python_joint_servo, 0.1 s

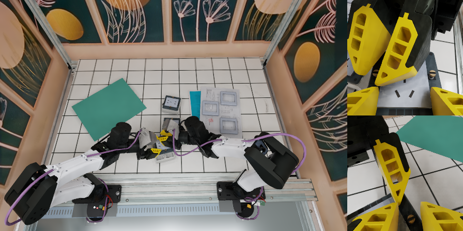R joints 49 86 30 30 -26 -10, 214 25 109, 24 89 -39, 96 -27 -4, 21. L joints -38 65 20 11 34 19, 179 47 104, 20 -87 -46, -97 -23 1, 50. Camera -142 -20 933, 49 -1 -87, -2 -100 0
right.servo_j([0.849, 1.493, 0.522, 0.516, -0.460, -0.169])
right.gripper.move(0.021)
left.servo_j([-0.667, 1.134, 0.350, 0.199, 0.586, 0.337])
left.gripper.move(0.050)

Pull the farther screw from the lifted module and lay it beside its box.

right.servo_j([0.849, 1.493, 0.522, 0.516, -0.459, -0.169])
right.gripper.move(0.016)
left.gripper.move(0.045)
